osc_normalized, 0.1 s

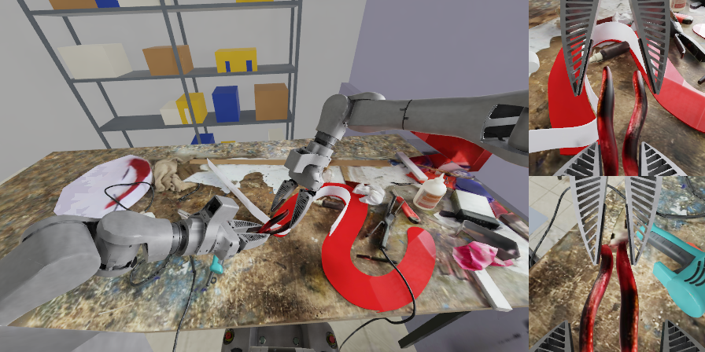R 290 -5 166, -37 44 -82, 76 64 0, 74. L 233 62 160, 49 -61 -62, -78 -62 -1, 31. Base. Camera -103 25 629, 79 5 -62, 4 -100 -3

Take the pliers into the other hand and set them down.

[-0.009, 0.006, 0.001, 0.002, 0.000, 0.006, -0.33, -0.002, 0.003, -0.004, 0.004, 0.003, 0.000, 1.00, 0.000, 0.000, 0.000]
